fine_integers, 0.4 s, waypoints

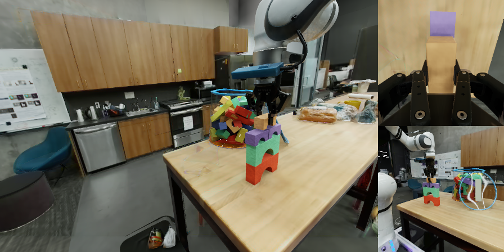R 416 26 214, 0 0 -100, -100 0 0, 38. Camera 149 499 364, 81 -51 -29, -55 -83 -9
41576,2586,21417,-22166,22249,-30,3770

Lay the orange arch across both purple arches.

41517,2966,21340,-22143,22309,120,1
